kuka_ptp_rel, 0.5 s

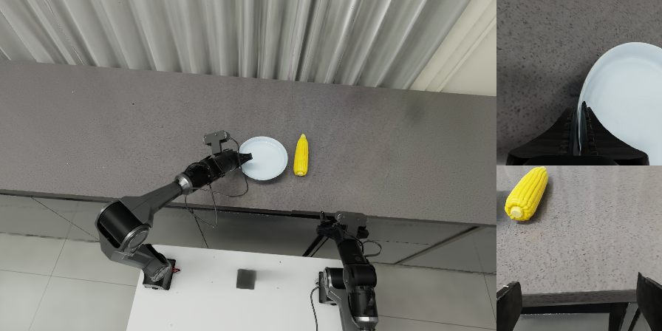R joints 6 12 -13 2 33 5, 170 -258 61, 87 7 -49, 3 -100 -9, 80. L joints -36 85 -56 24 23 -70, 345 59 62, 63 -28 -72, 6 -91 40, 3. Camera -152 -6 914, 48 3 -87, 8 -100 1

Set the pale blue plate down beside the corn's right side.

R: PTP_REL {A1 14.63, A2 26.51, A3 -29.52, A4 -7.71, A5 11.41, A6 24.71}
R: GRIP(51.0)
L: PTP_REL {A1 -3.43, A2 0.76, A3 -16.44, A4 -2.83, A5 16.47, A6 2.32}
L: GRIP(0.0)
